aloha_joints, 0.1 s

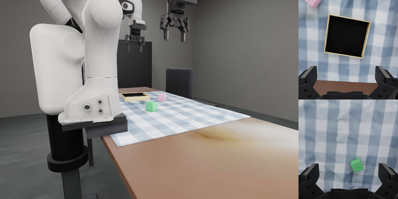R joints 2 -41 1 -155 1 114 44, 330 -232 355, 1 1 -100, -100 -6 -1, 85. L joints 0 -37 -1 -154 0 115 42, 333 245 342, -3 2 -100, -100 -4 3, 85. Camera -125 -870 247, 45 87 -21, 89 -46 0
[0.005, -0.654, -0.024, -2.689, 0.000, 2.000, 0.730, 1.00, 0.032, -0.709, 0.014, -2.698, 0.018, 1.996, 0.766, 1.00]

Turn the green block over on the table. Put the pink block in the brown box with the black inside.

[0.002, -0.429, -0.139, -2.663, -0.072, 2.195, 0.473, 1.00, 0.125, -0.615, 0.001, -2.838, 0.102, 2.206, 0.664, 1.00]
